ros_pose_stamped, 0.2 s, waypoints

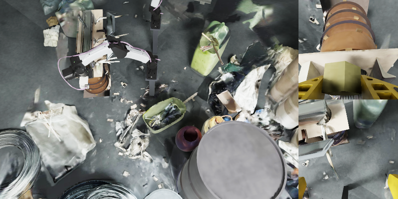R 279 -274 718, 50 0 -87, -1 -100 -1, 94. L 420 369 482, 9 -39 -92, 99 12 5, 40. Camera -50 1163 1759, 3 -45 -89, -100 -7 0
right_pose: {position: {x: 0.2787, y: -0.2745, z: 0.7181}, orientation: {x: -0.966, y: 0.009, z: -0.257, w: 0.004}}
right_gripper: {position: 0.0944}
left_pose: {position: {x: 0.4203, y: 0.3692, z: 0.4821}, orientation: {x: 0.653, y: 0.730, z: -0.118, w: 0.167}}
left_gripper: {position: 0.0397}

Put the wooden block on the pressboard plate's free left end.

right_pose: {position: {x: 0.2787, y: -0.2744, z: 0.7183}, orientation: {x: -0.966, y: 0.009, z: -0.257, w: 0.004}}
left_pose: {position: {x: 0.4349, y: 0.3421, z: 0.4821}, orientation: {x: 0.641, y: 0.739, z: -0.129, w: 0.163}}
left_gripper: {position: 0.0000}
